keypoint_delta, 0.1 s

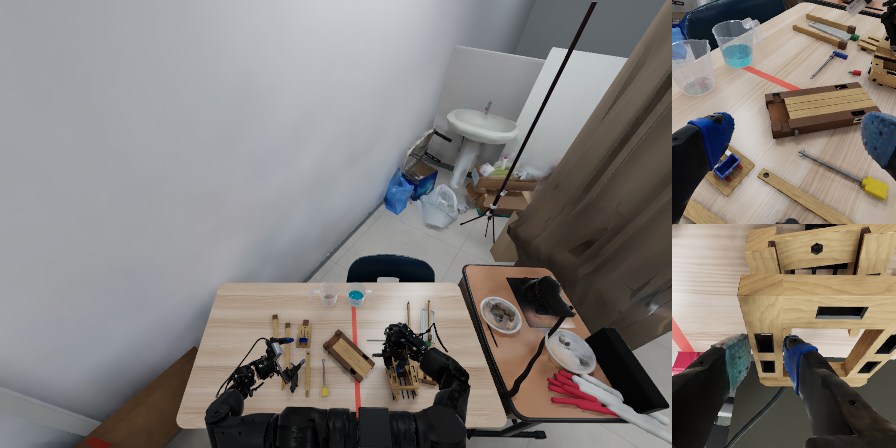R 221 1133 358, 0 95 -31, 100 1 4, 20. L -130 1036 393, 82 21 53, 55 -1 -84, 81. Camera 1221, 0 71 71, 100 -1 0

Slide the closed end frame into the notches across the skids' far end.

R486441488502509546462511549 L500500500498500504503500496
